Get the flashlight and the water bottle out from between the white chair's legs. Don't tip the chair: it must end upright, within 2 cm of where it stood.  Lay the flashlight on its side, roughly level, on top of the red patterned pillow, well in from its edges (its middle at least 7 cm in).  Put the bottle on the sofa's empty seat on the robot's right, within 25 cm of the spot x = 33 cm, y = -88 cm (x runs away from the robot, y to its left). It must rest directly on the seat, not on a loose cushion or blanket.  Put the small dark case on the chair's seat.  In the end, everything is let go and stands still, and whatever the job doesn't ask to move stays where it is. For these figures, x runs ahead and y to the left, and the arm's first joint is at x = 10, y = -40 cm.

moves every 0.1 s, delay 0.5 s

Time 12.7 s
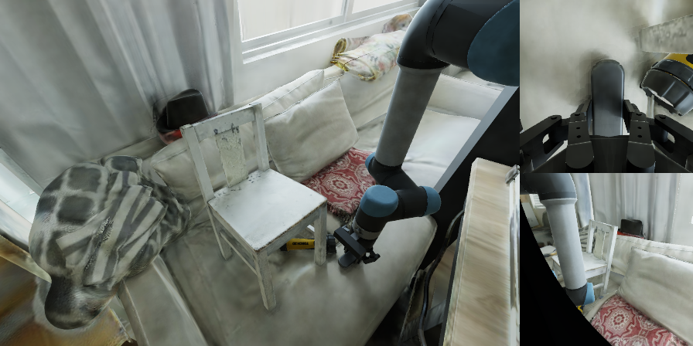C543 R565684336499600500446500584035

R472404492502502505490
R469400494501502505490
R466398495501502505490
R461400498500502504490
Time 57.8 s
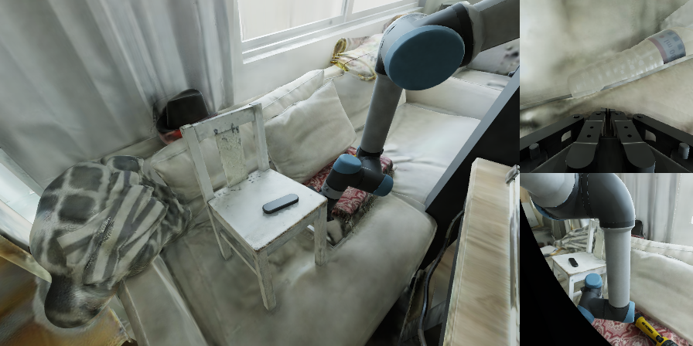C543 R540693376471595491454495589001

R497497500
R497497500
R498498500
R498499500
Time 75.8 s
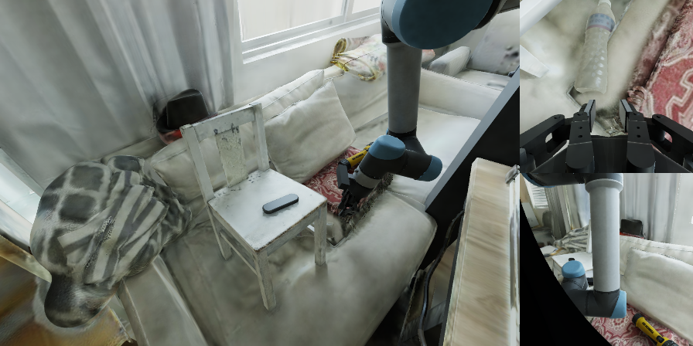C543 R563666371475597498517507598023

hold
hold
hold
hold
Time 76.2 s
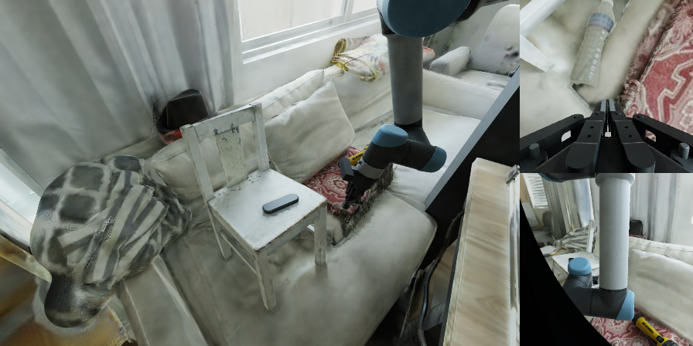C543 R565664372475597494516510598001

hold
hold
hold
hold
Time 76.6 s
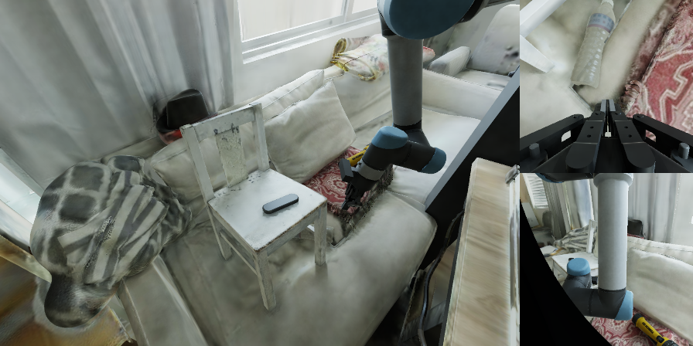C543 R565664371475597494516510598001

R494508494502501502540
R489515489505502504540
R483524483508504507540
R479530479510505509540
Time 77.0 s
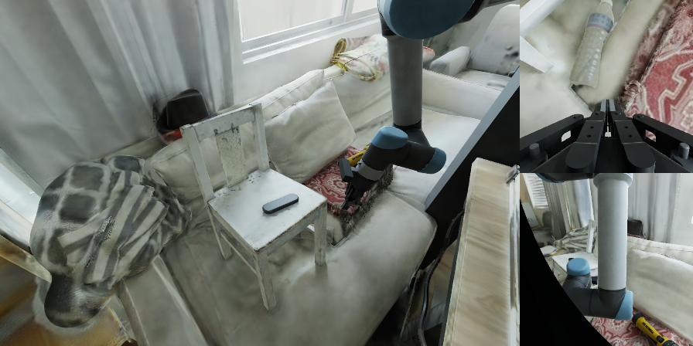C543 R565665372475597495516509598001

R476534476511506510540
R475536475511506511540
R477533476510506510536
R479530478509505509536
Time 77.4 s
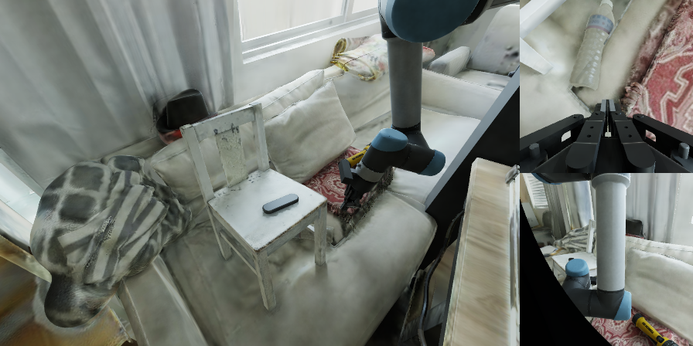C543 R564665371475597496517508598001

R486522484507504506523
R492514489505502504509
R496508494503501502500
R499504497
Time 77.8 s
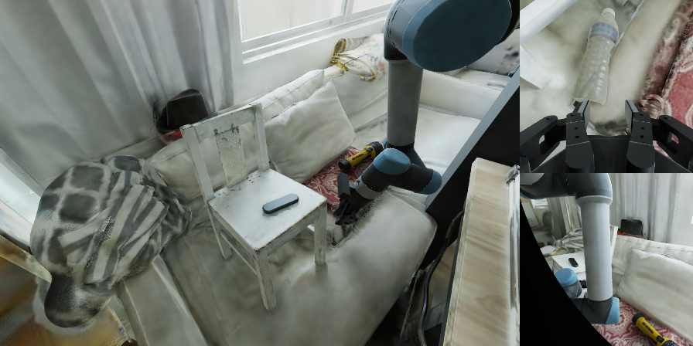C543 R558674365467594507521500598048

R500503499
R501502500
R502501500
hold
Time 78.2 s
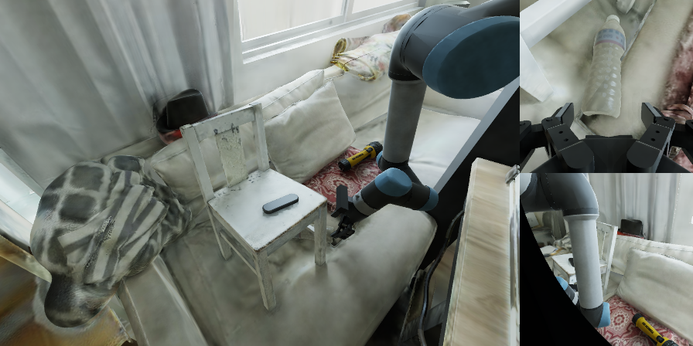C543 R553679361462591514524495597077

hold
hold
hold
hold
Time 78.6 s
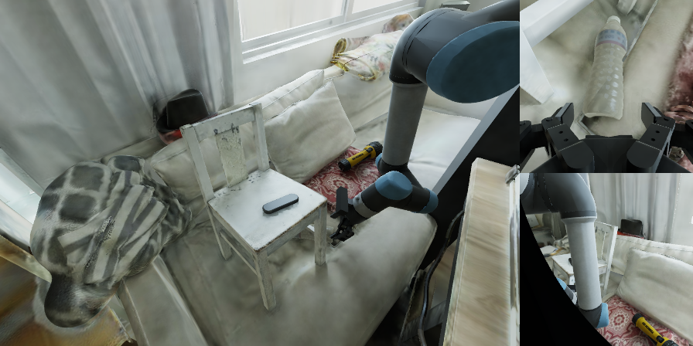C543 R553680361461591515524494597077

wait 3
R494508500500501501500
R489517500501502503500
R487522500502503503500
R486526500503504504500
R488525500503503503500
R489523501503503503500
R490521501502502503500
R491520501502502503500
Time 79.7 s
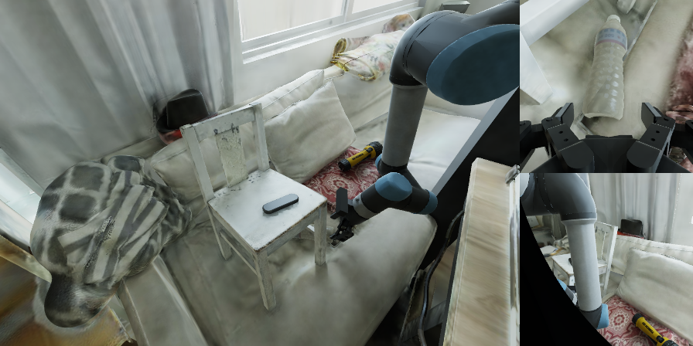C543 R552682361460591515525494597077

R492519502502502502500
R493519502503502502500
R494517503503502502500
R495515503503502501500
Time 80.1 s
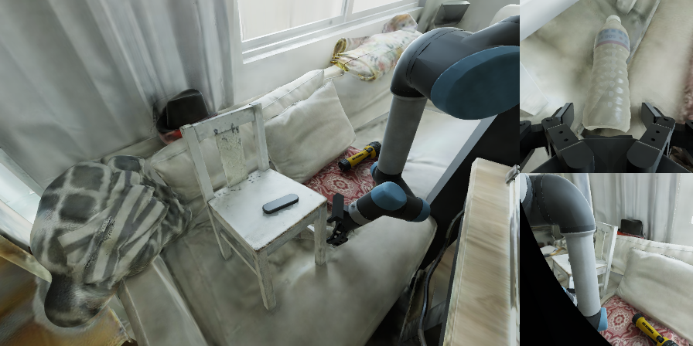C543 R549687361458589518528493596077

R496511502
R498508501
R499505501501500500460
R501503501501500500460
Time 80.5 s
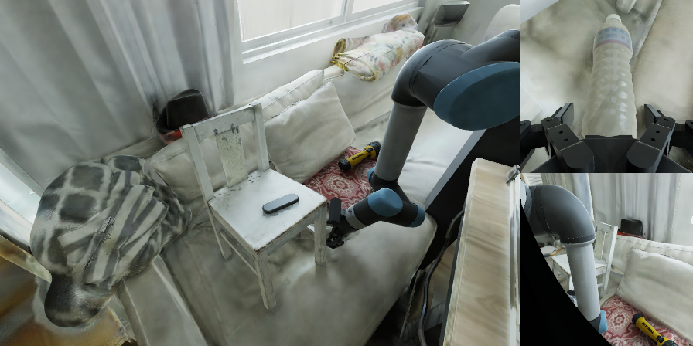C543 R547691361457588520529493595077

R501502500500500500460
R501502500
R501501500500500500460
R501501500500500500460
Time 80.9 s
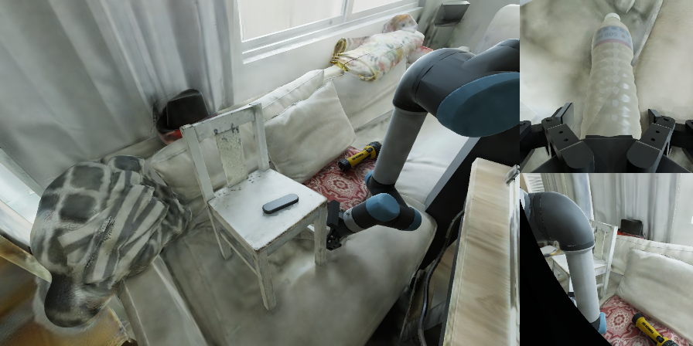C543 R546694362456587522531491595077

R501501500500500500460
R501501500500500500460
hold
hold
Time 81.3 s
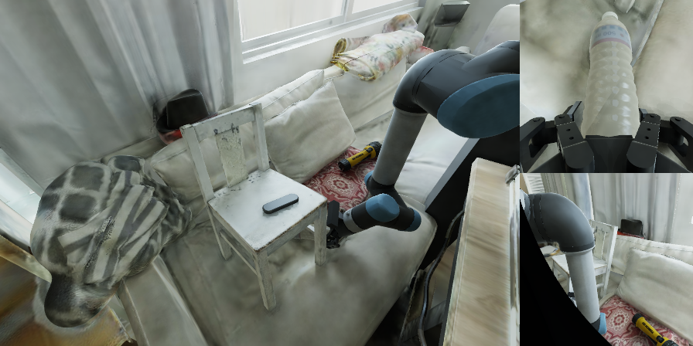C543 R545695362456587523531491595057

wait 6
R504494501
R507488502499499500490
R509483504498498500490
R511479505498497500490
R512473506496496500490
R513469507495496500490
R515463509494495499490
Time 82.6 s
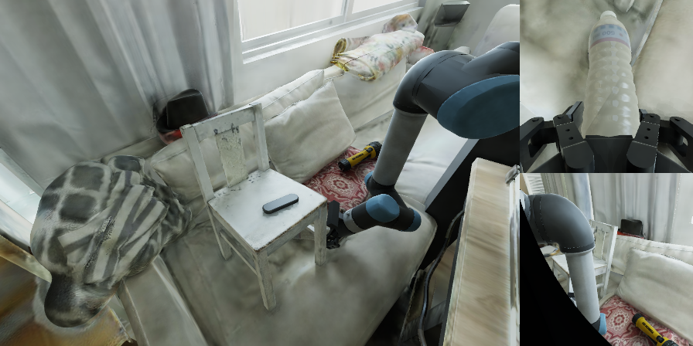C543 R546695362456587523531491595056

R517458510493494498490
R519454511492494497490
R520452512491493496490
R518455511491494497490
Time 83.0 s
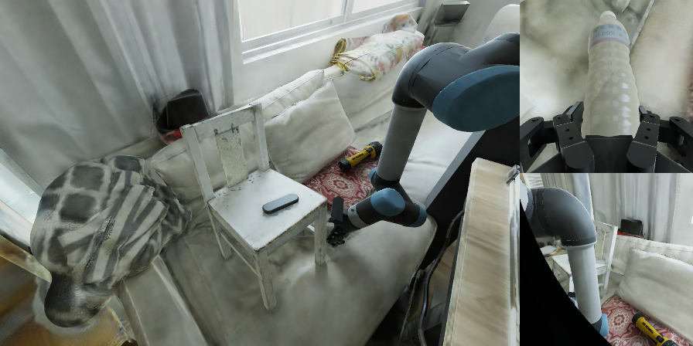C543 R550691363456587521529492595056

R516459510492494497490
R510469507494496498490
R504479504496497499490
R500486502
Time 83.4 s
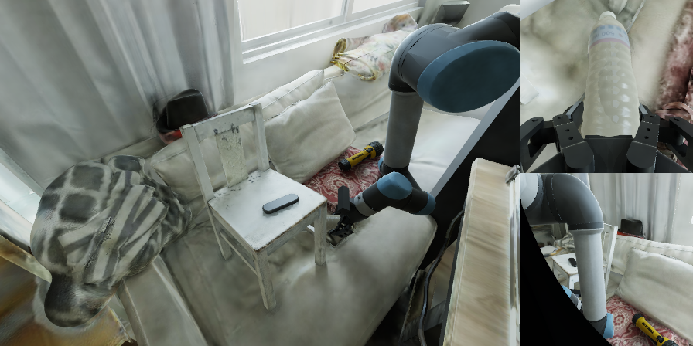C543 R555683366457589514525496597056

R497491501
R495493500
R495494500
R495495500
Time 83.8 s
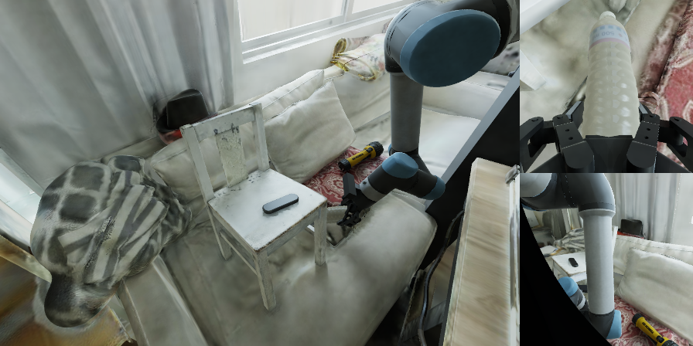C543 R560674368460591507520502598056

R496497500
R497498500
hold
hold
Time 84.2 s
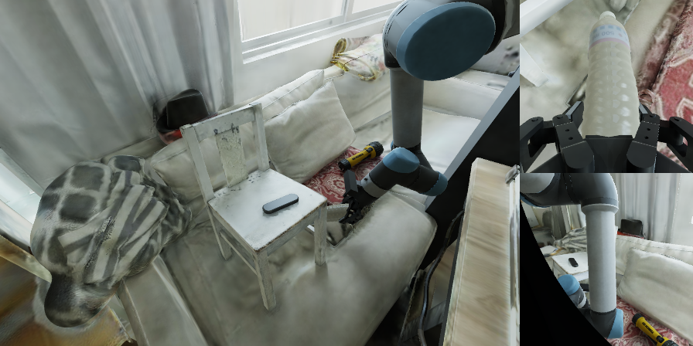C543 R561672369461592505519503598056

hold
hold
hold
hold
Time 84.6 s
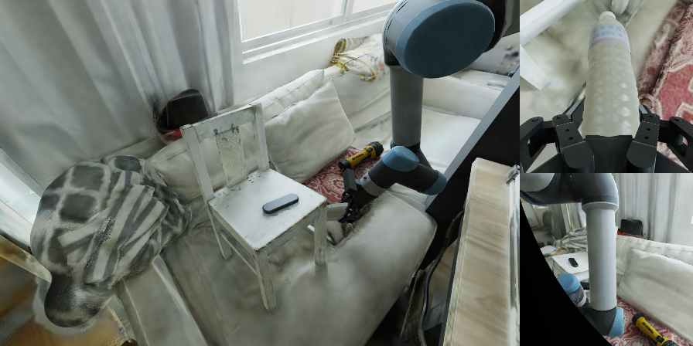C543 R560671369460591504519504598056

hold
hold
R501501500
R502501500
R502501500
R502501500
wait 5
R506490503497499500490
R511480507494498499490
R521463511489496498490
R527448515484494498490
R532438520482493498490
R535433525481492498490
R537432536482492499490
R538434546483492500490
